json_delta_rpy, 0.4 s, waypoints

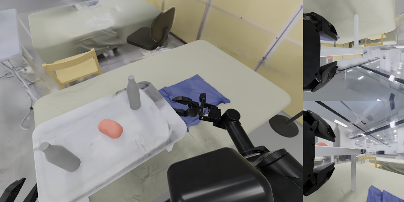R 517 -213 308, 69 72 -1, 0 -1 -100, 82. L 445 514 309, 79 -61 -1, 1 0 100, 82. Camera 108 117 999, 55 -28 -79, -45 -89 0

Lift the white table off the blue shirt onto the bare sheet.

{"right": {"position": {"x": -6.2, "y": -13.2, "z": 0.7}, "rotation": {"roll": 0.2, "pitch": -0.1, "yaw": -0.1}}, "left": {"position": {"x": -12.0, "y": 11.3, "z": -0.5}, "rotation": {"roll": 0.2, "pitch": 0.1, "yaw": 0.1}}}
